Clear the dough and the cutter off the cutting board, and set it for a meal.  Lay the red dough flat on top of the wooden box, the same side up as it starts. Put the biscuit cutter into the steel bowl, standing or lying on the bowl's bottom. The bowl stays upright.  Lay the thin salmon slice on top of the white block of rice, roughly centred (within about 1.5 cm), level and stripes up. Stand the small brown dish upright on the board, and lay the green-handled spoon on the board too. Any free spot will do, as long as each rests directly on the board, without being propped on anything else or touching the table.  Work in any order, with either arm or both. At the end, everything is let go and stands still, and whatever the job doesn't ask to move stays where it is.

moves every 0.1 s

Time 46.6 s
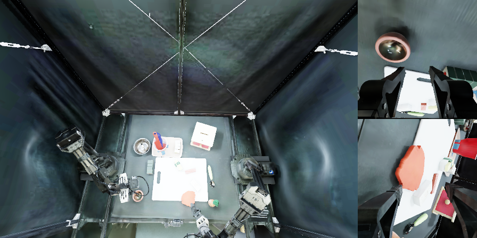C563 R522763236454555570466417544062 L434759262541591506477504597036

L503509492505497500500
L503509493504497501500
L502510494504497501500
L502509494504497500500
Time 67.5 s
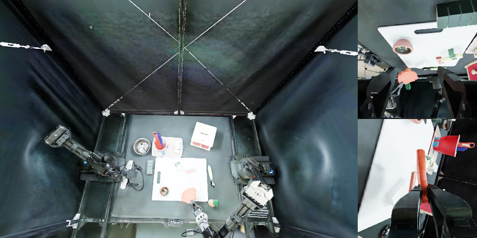C563 R519751244452546575471411536004 L448742275571570488517500599062

R499494500 L499503498
R499495500 L499503498
R499497500 L499503498
R499497500 L499503498
R499497500 L499503498
R499497500 L500503499
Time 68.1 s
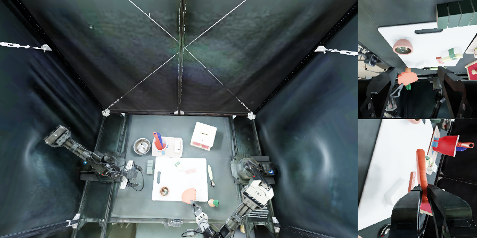C563 R519750244452546574471411536004 L448742275571570488517500598062

L500502499
L499503498
L500503499
L500503499
L500503498
L500503498
L500503499
L499503498
R500489499 L500503498
R500477499499500500498 L500503499
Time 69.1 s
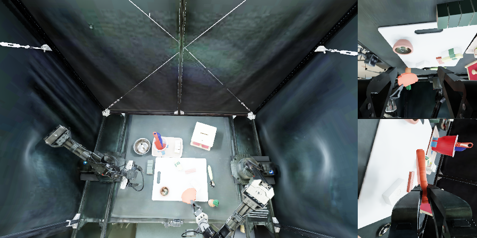C563 R519749244452546574471411536004 L448742275571570488517500598062

R502461505 L500503499
R503449511498501500498 L499503498
R508453528500504500498 L499503499
R512462542502506501497 L500503499
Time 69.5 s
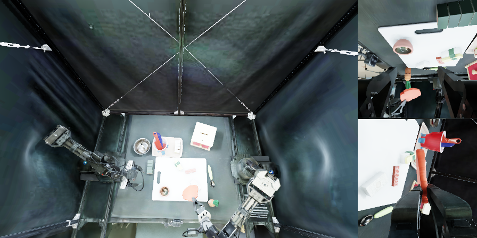C563 R521731249453547574472412539004 L448742275570570488517500598062

R514481547504506501498 L500503499
R515496545505505500497 L500503498
R514503542505505500497 L500503499
R509505527504503500498 L500503499
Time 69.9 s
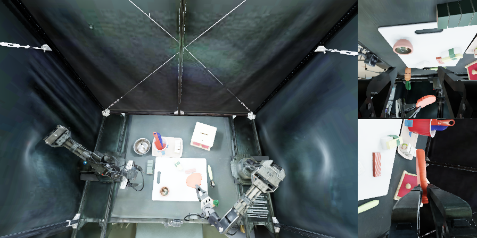C563 R525727265458544579476410537004 L448742275570570488517500598062

R509507527504503500498 L500503498
R511509533505503501498 L500503498
R513510539505504501497 L500503499
R508508528504503500497 L500503499
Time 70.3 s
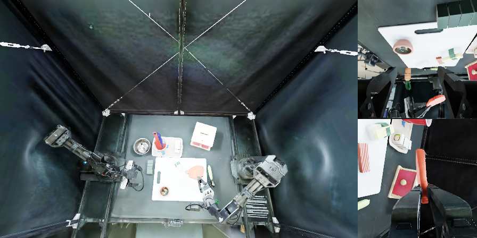C563 R528728275461541582479409535004 L448742275571570488517500598062

R509509528504503500498 L500503499
R511510533505504500497 L500503498
R513511539505505500498 L500503499
R509508528504503500498 L500503499
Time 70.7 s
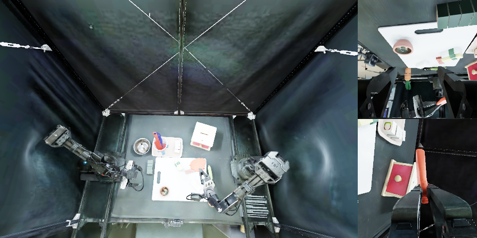C563 R532729287465537586482407533004 L448742275570570488517500598062

R509509528505503500498 L500503499
R511510532505503500498 L500502498
R513511539505504499498 L500503498
R509509528504503499498 L500503499
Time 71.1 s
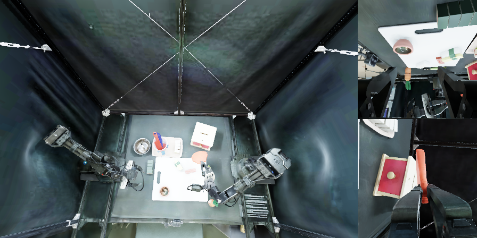C563 R534729296467534588485406531004 L448742275571570488517500598062

R510510528504503499498 L499503499
R512511532505503499498 L499503499
R513512539506505499498 L499503499
R510510528505504499498 L499503499
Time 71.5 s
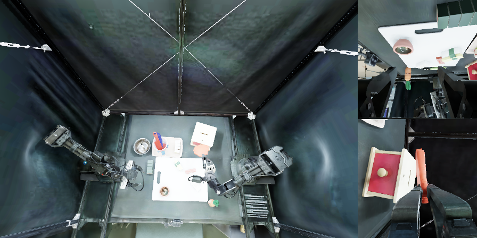C563 R538731308472530591488405528004 L448742275571570487517500598062

R511510528504503499498 L499503499
R512511531504503499498 L500503499
R514513539505505499498 L500503499
R511511528504503498498
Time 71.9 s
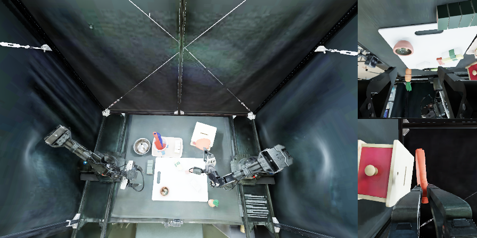C563 R541732318475527593491404525004 L448743274570570488518499598062

R511512527504503498498
R512513531505503498498
R513514536505504498498
R512516536504504498498
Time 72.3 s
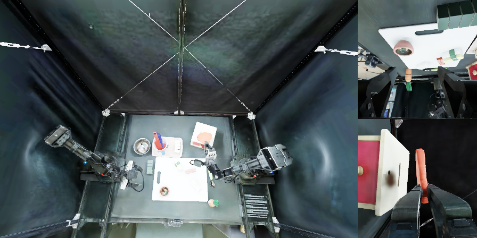C563 R544733330479522595495402521004 L448743274570570487518499598062

R509519532504503497498
R507518521503502496498
R505520516503502496498
R503522514502502496498
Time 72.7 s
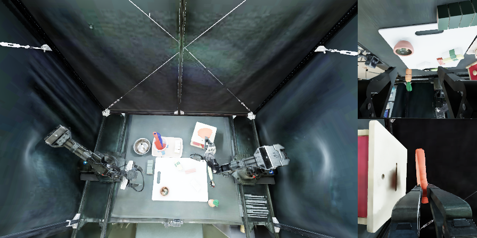C563 R545736337482519596497402519004 L448743274570570487518499598062

R503522514502502496498
R504520512502502495498
R503519508502501495498
R502519505501500496498
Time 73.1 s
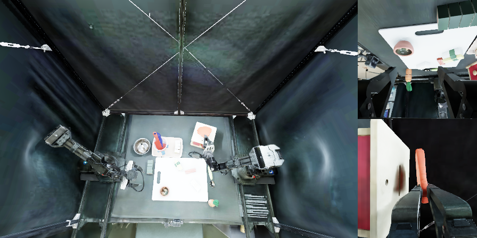C563 R545739342484517597497401517004 L448743274570570487518499598062

R503518504501500496498
R504519504500501496498
R504516503500501496498
R504514502498500496498
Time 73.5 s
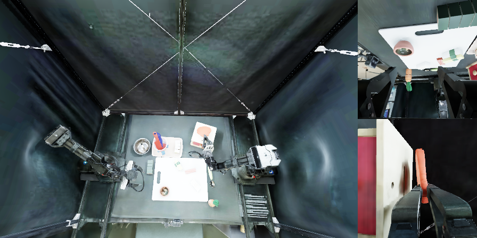C563 R545742343484517597497401517004 L448743274570570487518499598062

R504513500496500496498
R504513500494500495514
R504512500493500495510
R505511501491501495515
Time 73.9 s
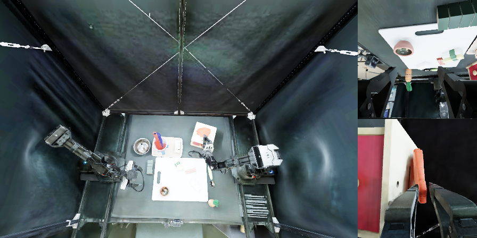C563 R545743343484523596495403522014 L448743274570570487518499598062

R504511500489501496509
R503510500492501497506
R502508500496501498500
R502508500
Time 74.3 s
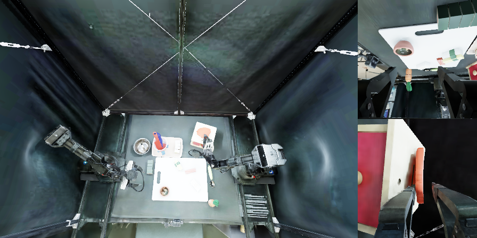C563 R545744343485532594493405531022 L448743274570570487518499598062

R502507500
R502507500
R502507500
R502507500
R502508500
R502508500
R501507500
R502507500
R502507501
R502507500
R504506491498500497500
R505505481495500497500
R503504472492499496524
